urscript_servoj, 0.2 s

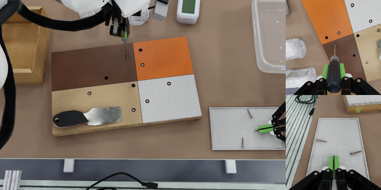R joints 50 -7 -67 -154 50 118 -145, 348 -330 18, -6 79 -61, 100 8 0, 5. L joints -20 19 -12 -86 4 105 67, 574 78 199, 1 0 -100, -99 13 -1, 27. Camera 153 0 856, 34 3 -94, 1 -100 -3
servoj([0.8783, -0.1282, -1.1615, -2.6895, 0.8765, 2.0662, -2.5374]) # right
rq_move(239) # right
servoj([-0.3521, 0.3325, -0.2055, -1.4956, 0.0727, 1.8268, 1.1637]) # left
rq_move(177) # left

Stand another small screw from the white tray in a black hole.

servoj([0.8967, -0.1293, -1.1809, -2.6886, 0.8765, 2.0660, -2.5374]) # right
rq_move(255) # right
servoj([-0.3144, 0.3499, -0.2485, -1.4822, 0.0867, 1.8166, 1.5594]) # left
rq_move(255) # left
